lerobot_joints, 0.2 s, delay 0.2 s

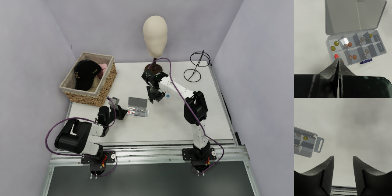R joints 38 119 106 -67 7 26, 331 -51 96, 22 1 -98, 19 -98 3, 34. L joints -16 83 10 53 22 -15, 289 149 40, 74 -59 -32, -48 -80 36, 0. Camera -170 16 945, 53 -1 -85, -3 -100 0
{"right_j1.pos": 37.8, "right_j2.pos": 119.0, "right_j3.pos": 106.1, "right_j4.pos": -67.0, "right_j5.pos": 7.4, "right_j6.pos": 26.4, "right_grip.pos": 35, "left_j1.pos": -15.9, "left_j2.pos": 82.9, "left_j3.pos": 9.7, "left_j4.pos": 53.3, "left_j5.pos": 21.7, "left_j6.pos": -15.2, "left_grip.pos": 0}

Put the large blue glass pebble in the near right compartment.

{"right_j1.pos": 21.7, "right_j2.pos": 129.6, "right_j3.pos": 118.3, "right_j4.pos": -69.7, "right_j5.pos": 1.2, "right_j6.pos": 1.4, "right_grip.pos": 35, "left_j1.pos": -15.5, "left_j2.pos": 82.9, "left_j3.pos": 9.2, "left_j4.pos": 49.8, "left_j5.pos": 22.7, "left_j6.pos": -15.4, "left_grip.pos": 0}
